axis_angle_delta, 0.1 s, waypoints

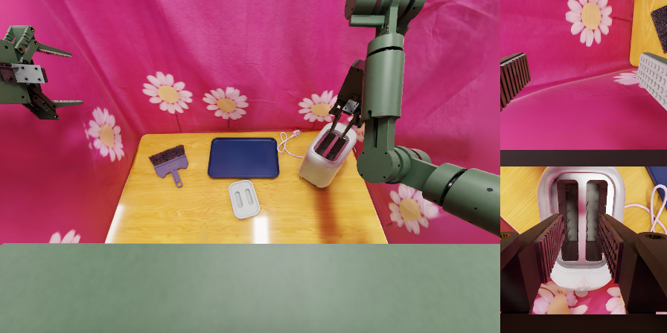R 507 -280 255, 0 0 -100, 61 79 0, 31. L 459 397 471, 78 -2 -62, -62 2 -78, 85. Camera 63 7 745, 53 0 -85, 0 -100 0

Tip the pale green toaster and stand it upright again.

right position: 1.5 -1.0 -3.0; rotation: 0.05 -0.31 0.95 0.3; gripper: 3.2
